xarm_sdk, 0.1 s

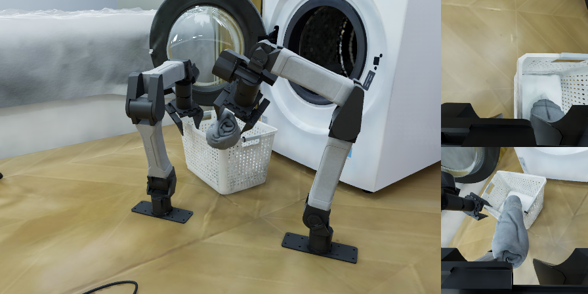R 49 32 310, 61 38 -69, 3 -89 -46, 74. L 259 269 196, 36 21 -91, 78 -60 17, 60. Camera -857 -304 629, 86 35 -37, 37 -93 -1
right.set_servo_cartesian([49.4, 32.3, 310.4, -146.3, -33.3, -18.3])
right.set_gripper_position(850)
left.set_servo_cartesian([258.5, 269.4, 195.9, 169.3, -22.4, 56.8])
left.set_gripper_position(689)

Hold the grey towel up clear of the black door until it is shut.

right.set_servo_cartesian([31.9, 46.0, 307.0, -147.0, -28.7, -14.4])
right.set_gripper_position(847)
left.set_servo_cartesian([259.8, 271.1, 196.7, 168.2, -23.1, 57.3])
left.set_gripper_position(681)
